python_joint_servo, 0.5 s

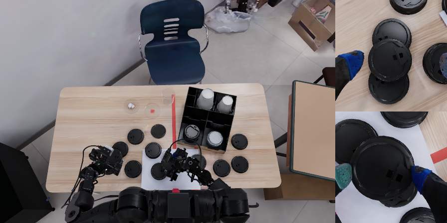R joints 6 15 -45 86 9 21 -49, 209 32 60, 20 45 -87, 91 -42 -1, 75. L joints 22 -61 10 76 -41 -29 3, 242 309 99, 58 -32 -75, -49 -87 -1, 94. Camera -20 46 1293, 38 0 -92, -1 -100 0
right.servo_j([0.104, 0.263, -0.784, 1.506, 0.159, 0.363, -0.856])
right.gripper.move(0.075)
left.servo_j([0.382, -1.068, 0.173, 1.335, -0.720, -0.506, 0.054])
left.gripper.move(0.094)

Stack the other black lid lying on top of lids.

right.servo_j([0.050, 0.224, -0.647, 1.596, 0.169, 0.107, -0.963])
right.gripper.move(0.062)
